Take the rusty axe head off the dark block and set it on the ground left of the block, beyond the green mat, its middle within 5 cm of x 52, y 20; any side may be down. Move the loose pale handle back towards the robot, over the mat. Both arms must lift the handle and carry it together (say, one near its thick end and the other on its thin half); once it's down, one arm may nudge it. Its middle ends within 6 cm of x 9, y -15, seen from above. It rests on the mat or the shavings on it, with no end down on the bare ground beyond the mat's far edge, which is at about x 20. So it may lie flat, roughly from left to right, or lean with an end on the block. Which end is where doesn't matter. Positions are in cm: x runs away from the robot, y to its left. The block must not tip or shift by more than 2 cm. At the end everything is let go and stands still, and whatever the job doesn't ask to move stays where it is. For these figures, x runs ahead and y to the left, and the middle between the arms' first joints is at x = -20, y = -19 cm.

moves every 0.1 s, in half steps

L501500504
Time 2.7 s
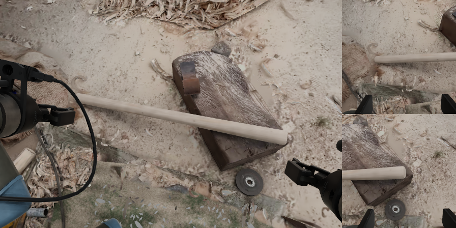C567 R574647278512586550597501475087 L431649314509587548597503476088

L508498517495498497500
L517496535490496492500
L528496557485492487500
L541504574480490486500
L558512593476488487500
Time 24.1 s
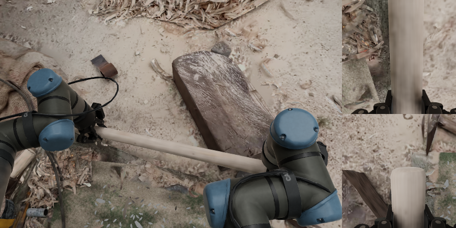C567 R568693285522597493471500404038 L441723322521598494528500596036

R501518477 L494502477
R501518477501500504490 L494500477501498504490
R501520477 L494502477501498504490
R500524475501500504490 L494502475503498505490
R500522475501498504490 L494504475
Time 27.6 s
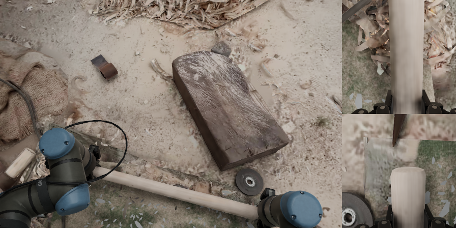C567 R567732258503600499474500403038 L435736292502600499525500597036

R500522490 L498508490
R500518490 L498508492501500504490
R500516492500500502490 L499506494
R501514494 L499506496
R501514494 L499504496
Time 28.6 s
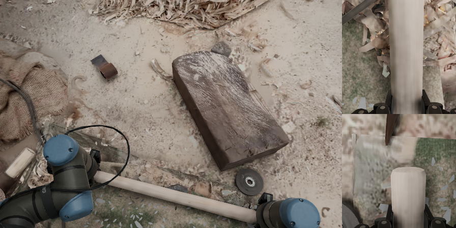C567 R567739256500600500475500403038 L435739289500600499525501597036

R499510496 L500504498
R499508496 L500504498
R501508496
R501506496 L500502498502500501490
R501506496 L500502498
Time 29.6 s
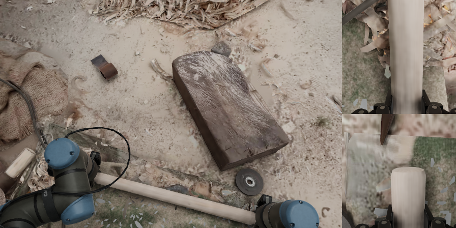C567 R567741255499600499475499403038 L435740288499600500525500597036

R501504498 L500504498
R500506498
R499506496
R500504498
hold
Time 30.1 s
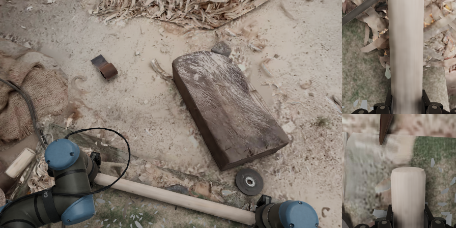C567 R567742255499600500475499403038 L434740288499600500525500597036

hold
hold
R501500498500500500540 L500500500500500502540
R501500498500500500540 L500500500500500502540
R502500500500500500540 L500500500500500502540
R500500500500500500540 L500500500498500500540
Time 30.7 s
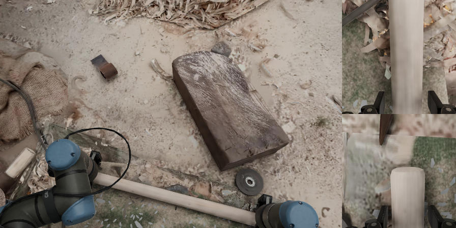C567 R567742254499600500475499403062 L434740288498600501525500597065

R500482500500500500531 L500482500498500500529
R500464500500500500519 L500464500500500500516
R500430500502500500507 L500430500
R500410500 L500410500
R500398502 L499398502
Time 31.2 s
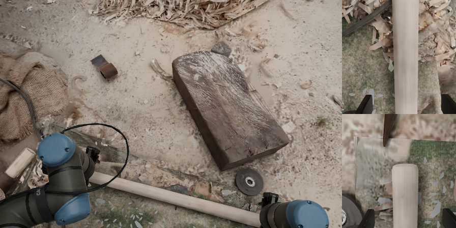C567 R567730254499600500475500403087 L435728288498600500525500597088

R500402502 L499402502
R500440500 L500440502
R500474500 L500472500
hold
hold
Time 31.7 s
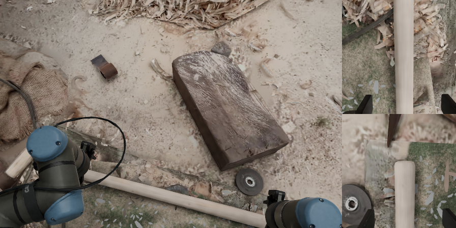C567 R567720254499600500475500403087 L434718288498600501525500597088

hold
hold
hold
hold
hold
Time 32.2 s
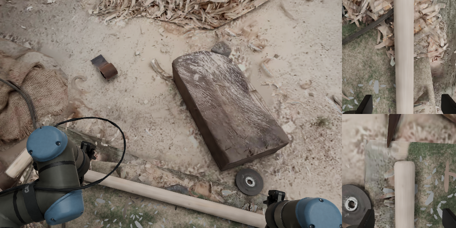C567 R567720254499600500475500403087 L434718288498600501525500597088

hold
hold
hold
hold
hold
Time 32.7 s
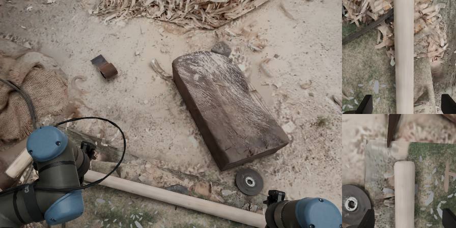C567 R567720254499600500475500403087 L434718288498600501525500597088

done
